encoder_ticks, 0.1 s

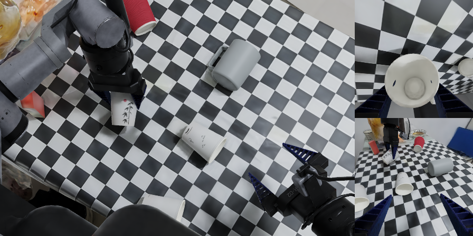R joints -7 -36 0 -108 -90 68 -154, 357 -111 164, 30 86 -41, 94 -33 -1, 96. L joints -36 44 -20 -77 69 99 51, 328 243 55, -21 -28 -94, 36 -91 20, 66. Camera 148 -10 1100, 20 12 -97, 51 -86 0
1970,1641,2050,823,1019,2826,292,96,1642,2544,1823,1172,2834,3177,2632,66

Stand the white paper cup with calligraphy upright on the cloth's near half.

1970,1641,2050,823,1019,2826,292,96,1648,2546,1823,1164,2836,3175,2629,62
